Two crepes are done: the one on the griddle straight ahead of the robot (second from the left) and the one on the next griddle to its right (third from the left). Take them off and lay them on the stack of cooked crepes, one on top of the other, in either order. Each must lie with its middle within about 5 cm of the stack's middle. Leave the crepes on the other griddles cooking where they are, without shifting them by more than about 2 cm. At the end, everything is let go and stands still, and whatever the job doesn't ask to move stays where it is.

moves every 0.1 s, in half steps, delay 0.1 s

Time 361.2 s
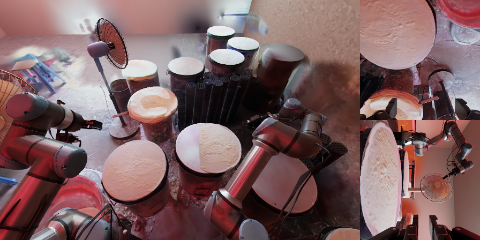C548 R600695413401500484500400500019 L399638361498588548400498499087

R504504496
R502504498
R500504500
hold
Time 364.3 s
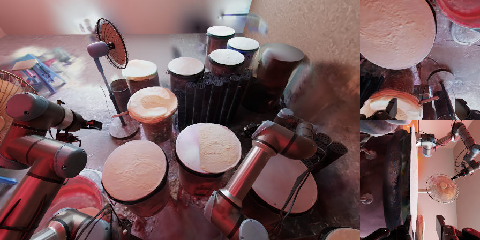C548 R600717412401500483500400500040 L399638361498588548400498499087

R478512496
R476504496
R478500496
R476498496
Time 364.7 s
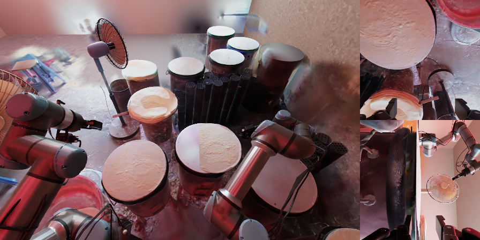C548 R597719412401500483500400500040 L399638361498588548400498499087

R478496496
R478496496
R482496496
R482496496
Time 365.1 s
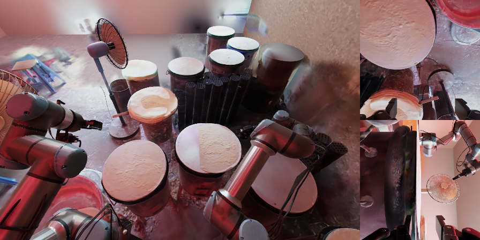C548 R594719411401500483500400500040 L399638361498588548400498499087

R484496497
R486496497
R486496497
R488496499
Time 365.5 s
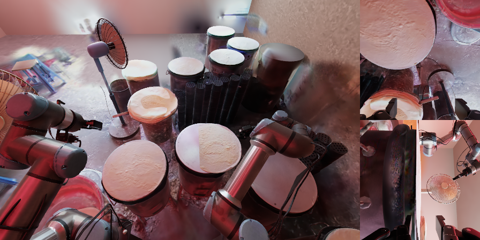C548 R592719411401500483500400500040 L399638361498588548400498499087

R490498499
R492498499
R492498499
R492496499
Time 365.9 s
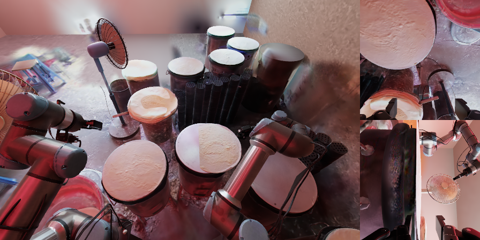C548 R591719411401500483500400500040 L399638361498588548400498499087

R492496499
R492496499
R492496499
R492496499
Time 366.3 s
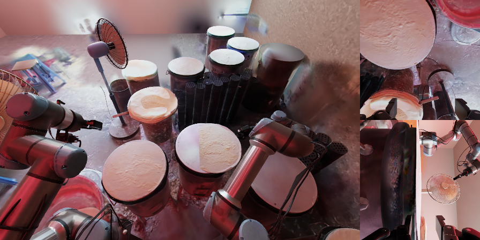C548 R590719410401500483500400500040 L399638361498588548400498499087

R494496499
R494496499
R494496499
R492496499
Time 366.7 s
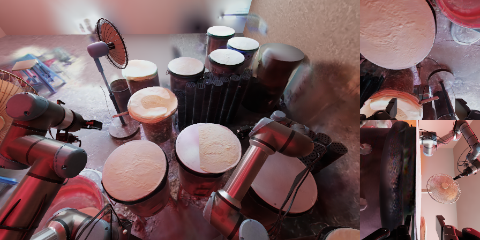C548 R589719410401500483500400500040 L399638361498588548400498499087

R494496499
R496498498
hold
hold
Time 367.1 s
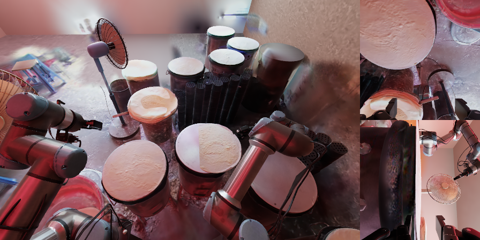C548 R588719410401500483500400500040 L399638361498588548400498499087

hold
hold
R500496502
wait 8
R500500498500500500461
R500500498500500500461
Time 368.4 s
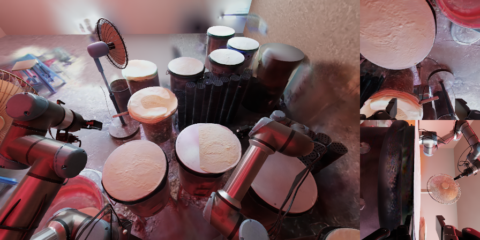C548 R588719410401500483500400500040 L399638361498588548400498499087

R500498498500500500461
R500496498
R500494500500500500471
R502490500500500500486
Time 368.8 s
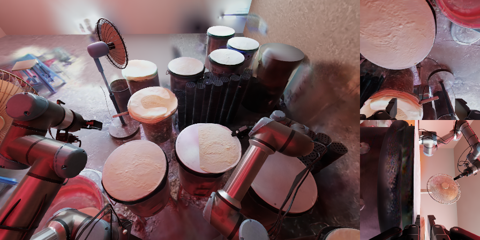C548 R588719410401500483500400500009 L399638361498588548400498499087

R502484500
R502476500
R502468500
R500462500
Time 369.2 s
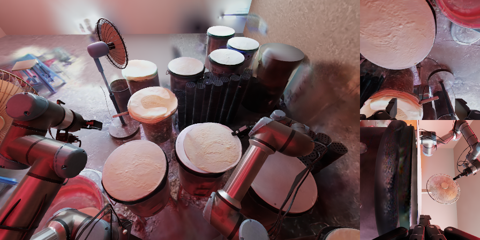C548 R588717410401500483500400500002 L399638361498588548400498499087

R500458500
R500456500
R502456500
R502456500
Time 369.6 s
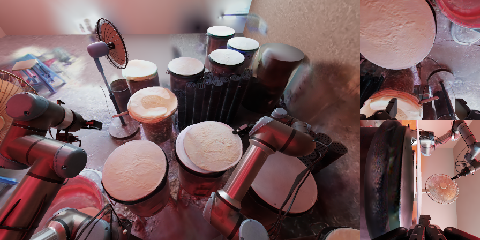C548 R588712410401500483500400500001 L399638361498588548400498499087

R502454500
R502454500
R500454500
R500454500
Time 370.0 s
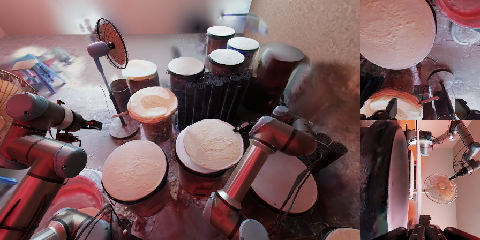C548 R588707410401500483500400500001 L399638361498588548400498499087

R500454500
R502454500
R502454500
R502454500
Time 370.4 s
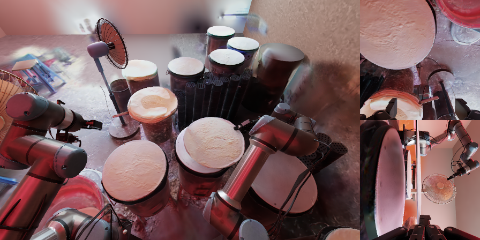C548 R588702410401500483500400500001 L399638361498588548400498499087

R502454500
R502454500
R500464500
R500476500
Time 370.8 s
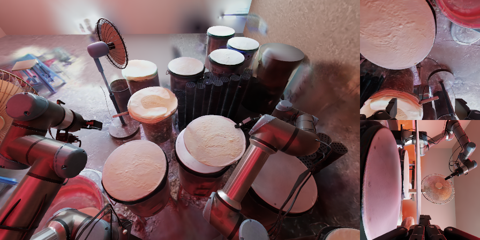C548 R588696410401500483500400500001 L399638361498588548400498499087

R500486500
R502492500
R502496500
hold
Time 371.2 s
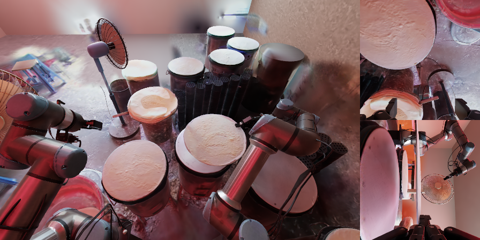C548 R588694410401500483500400500001 L399638361498588548400498499087

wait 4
R494500505
R478500520500504500499
R452500542500510500499
R416500572500516502499
R382500599500522502499
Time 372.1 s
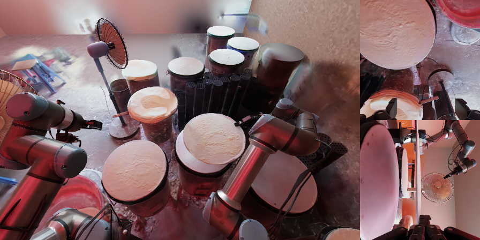C548 R586694412401500485500400500001 L399638361498588548400498499087

R350502624500528502499
R324502642500532500499
R299500656500538500499
R281500664500542500499
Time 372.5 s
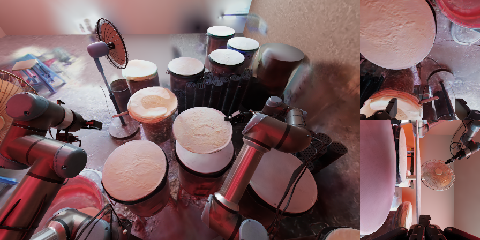C548 R570694426400500496500400500001 L399638361498588548400498499087

R326500628500532500499
R318500626500534500499
R310502627500536500499
R291502633500542500499
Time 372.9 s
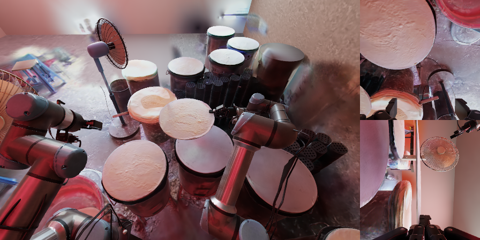C548 R547694444401500511500400500001 L399638361498588548400498499087

R275502634500546500499
R324502600500536500499
R325502592500536500499
R331502583500536500499
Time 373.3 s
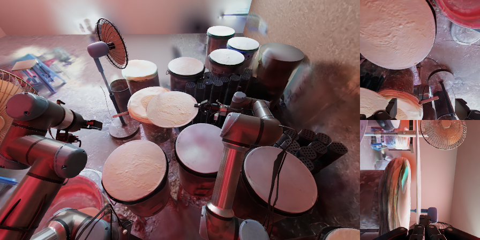C548 R522694459404500528500400500001 L399638361498588548400498499087

R324502578498540500499
R326502572500540500499
R335502561500538500499
R354502549500536500499
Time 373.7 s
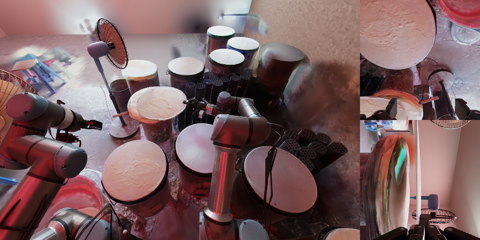C548 R502694469410500543500400500001 L399638361498588548400498499087

R375502537500530500499
R400502525500524500499
R427502516500518500499
R453502508500512500499
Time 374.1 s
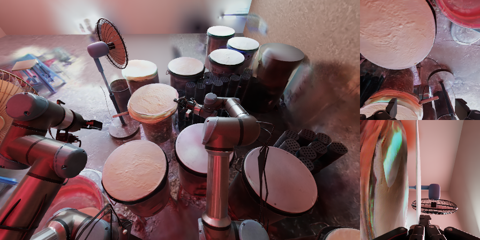C548 R486694474416500555500400500001 L399638361498588548400498499087

R472502502500506500499
R484502501
R492502499
R494500499
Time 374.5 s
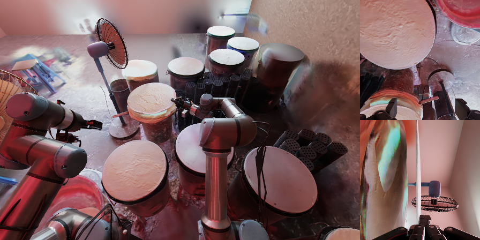C548 R482694475418500558500400500001 L399638361498588548400498499087

R496500498
hold
hold
hold
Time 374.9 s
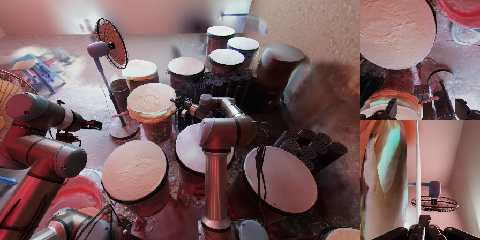C548 R482694475418500558500400500001 L399638361498588548400498499087

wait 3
R500506500498500498499
R500510500496500496499
R500512500495500494499
R500514502495500494499
R500518502495500494499
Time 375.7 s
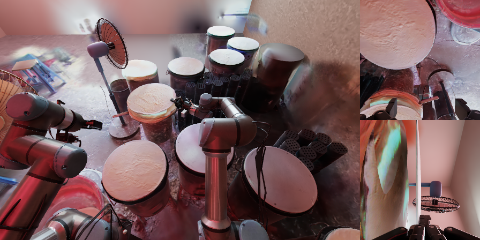C548 R482694475418502558499400501001 L399638361498588548400498499087

R500518502495500494499
R500516502495500494499
R500514502
R500514502
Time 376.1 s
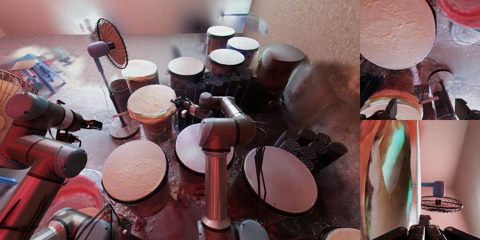C548 R482696475418504558496400503001 L399638361498588548400498499087

R500514500498500496499
R500514500
R500514500498500496499
R500514500496500496499
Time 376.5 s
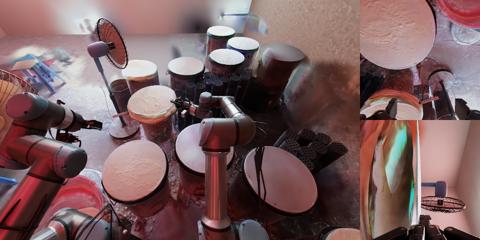C548 R482697475418506557495400503001 L399638361498588548400498499087

R500514502496500496499
R500514502495500494499
R500514502
R500512502
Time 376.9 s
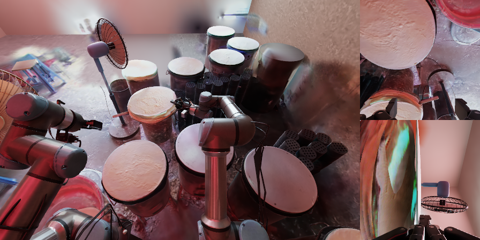C548 R482698475418508557493400505001 L399638361498588548400498499087

R500512500
R500510500
R500508500
R500508500
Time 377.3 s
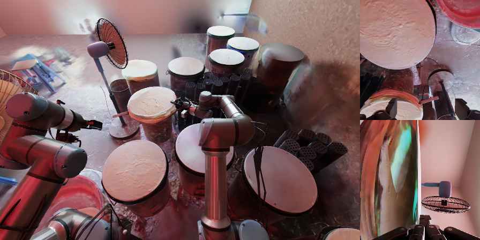C548 R482699475419510557492400505001 L399638361498588548400498499087

R500506500
R500506500
R500504500
hold
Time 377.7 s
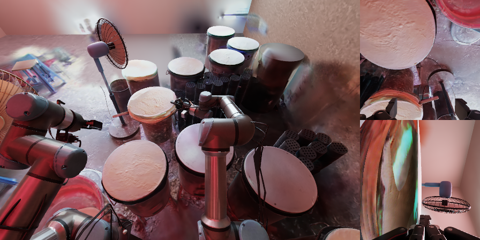C548 R482700475419510557492400506001 L399638361498588548400498499087

hold
hold
hold
hold
R500498500498500496518
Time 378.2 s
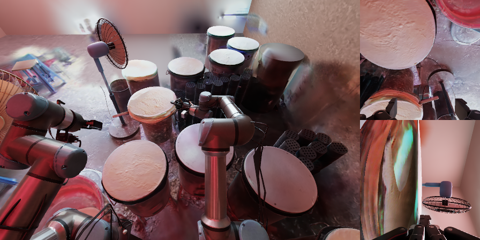C548 R482700475419510557492400506001 L399638361498588548400498499087

R502500500495500492518
R504502500488500483518
R506506497482500474518
R506506495475500466509
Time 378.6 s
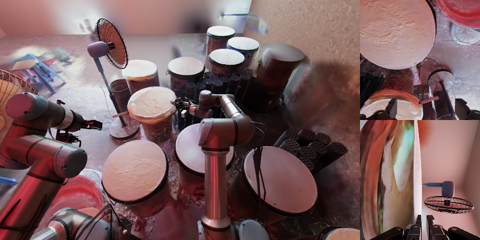C548 R482700475419514557489401508015 L399638361498588548400498499087

R507508493472500460500
R513506487477500468500
R521504482484500477500
R526502480491500487500
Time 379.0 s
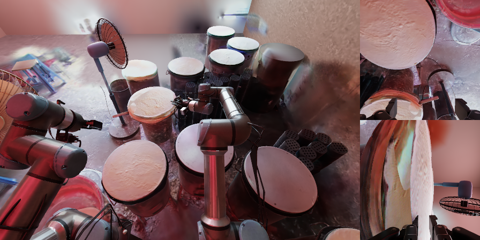C548 R483701475422531555475405518019 L399638361498588548400498499087

R528502477495500494500
R534500479
R534498479
R534496479
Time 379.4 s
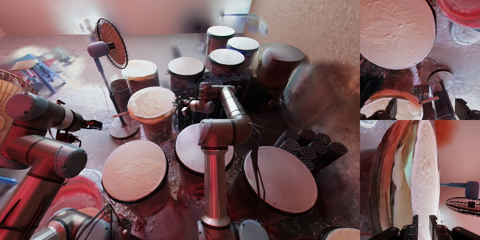C548 R486701472424536554471407521019 L399638361498588548400498499087

R532496479
R527496484
R525496484
R523496486
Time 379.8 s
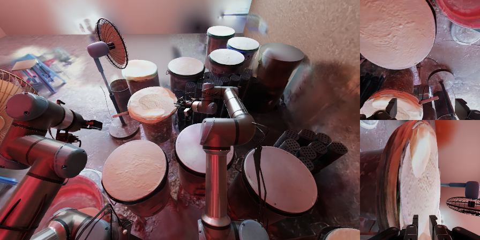C548 R489701469424536554471407521019 L399638361498588548400498499087

R523496486
R517496488
R517490490
R515482491502500504500
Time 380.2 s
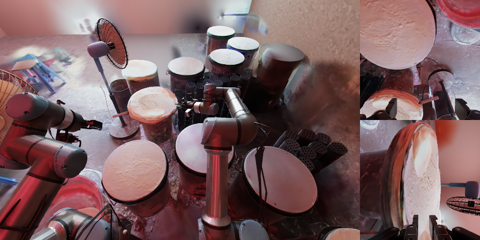C548 R492701468424536554471407521019 L399638361498588548400498499087

R515476493504500504500
R515472491505500506500
R515470491505500508500
R515468491505500508500
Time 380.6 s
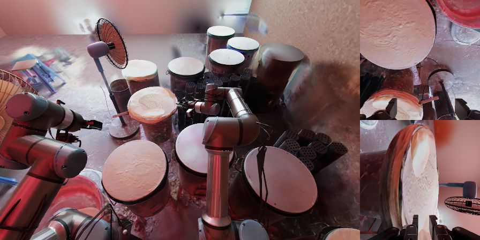C548 R493699467423534554472406520019 L399638361498588548400498499087

R513474493505500506500
R510482495
R506488497
R504492500
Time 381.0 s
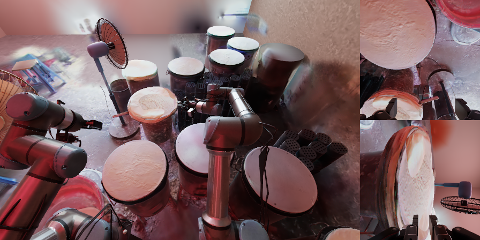C548 R495696466422532554474405518019 L399638361498588548400498499087

R504494500
R502496500
R502496500
hold
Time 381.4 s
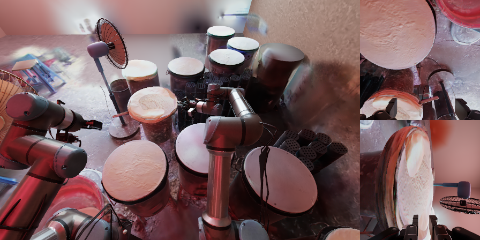C548 R495696466422531555475405518019 L399638361498588548400498499087

hold
hold
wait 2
R502492500500500500540
R504480498500500500540
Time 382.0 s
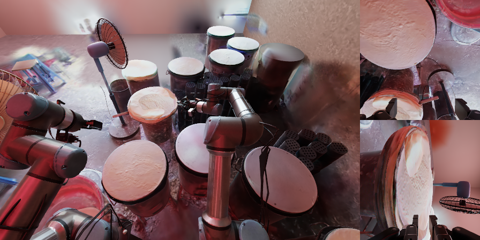C548 R495695466422531555475405518019 L399638361498588548400498499087

R506470497500500500540
R506462495500500500540
R506458495500500500540
R506456495500500500540
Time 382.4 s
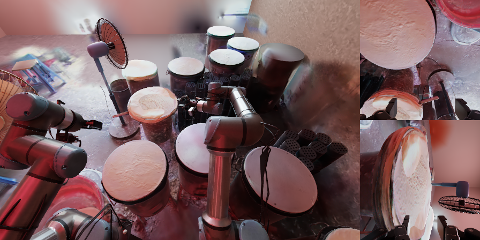C548 R495693465422531555475405518051 L399638361498588548400498499087

R506456495500500500529
R508454495500500500528
R506466497500500500522
R504476498500500500509
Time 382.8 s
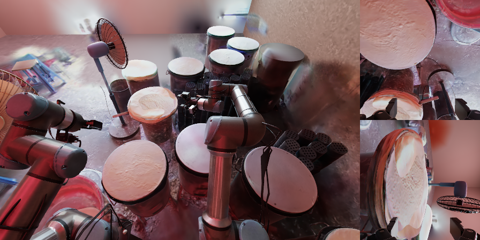C548 R496687465422531555475405518082 L399638361498588548400498499087

R502486500
R500492500
R500494500
hold
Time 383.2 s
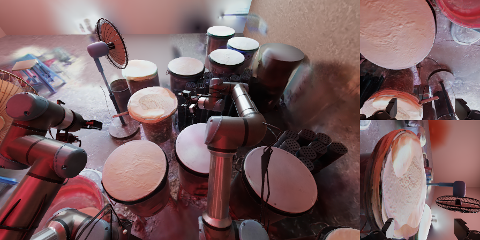C548 R497685464422531555475405518088 L399638361498588548400498499087

hold
hold
hold
hold
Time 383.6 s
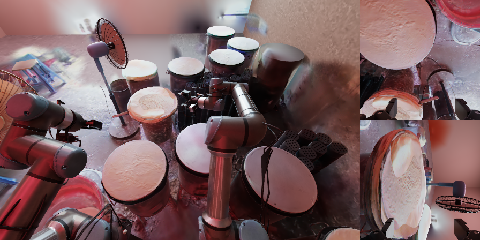C548 R497685464422531555475405518088 L399638361498588548400498499087

hold
hold
hold
hold
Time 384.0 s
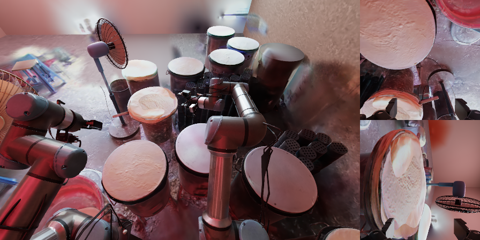C548 R497685464422531555475405518088 L399638361498588548400498499087

hold
hold
hold
hold
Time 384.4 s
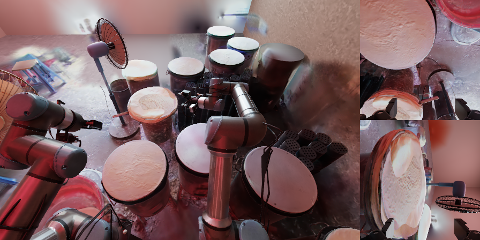C548 R497685464422531555475405518088 L399638361498588548400498499087

hold
hold
hold
hold
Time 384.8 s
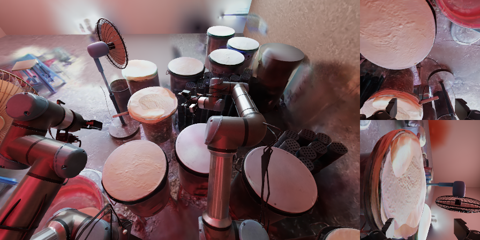C548 R497685465422531555475405518088 L399638361498588548400498499087

done
